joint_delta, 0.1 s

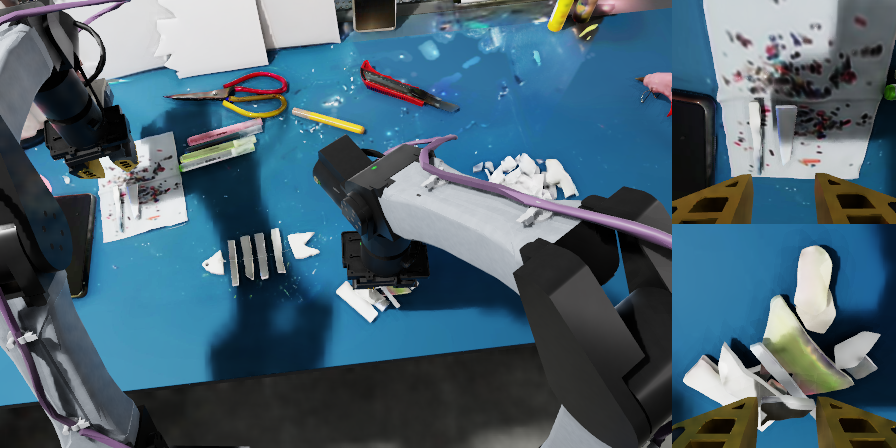R joints 38 105 66 -52 0 35, 249 -39 38, -1 -1 -100, 4 -100 1, 24. L joints 15 124 104 -71 0 -3, 400 341 82, -1 0 -100, 31 -95 -1, 27. Camera 0 -5 719, 44 4 -90, 2 -100 -3

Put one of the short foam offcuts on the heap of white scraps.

R500457547420500500496 L500500500500500500501
